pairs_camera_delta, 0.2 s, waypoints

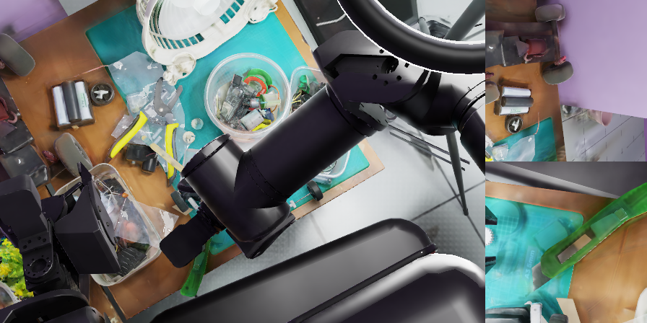R 3 71 1224, 7 12 99, -65 -74 13, 27. L -284 20 1080, -27 -65 72, 94 -33 6, 105. Camera 1246, 0 -18 -98

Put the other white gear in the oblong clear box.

R: position x=+2 y=+5 z=+7 rotation rx=-0.5 ry=+0.1 rz=+0.5 grip=+1
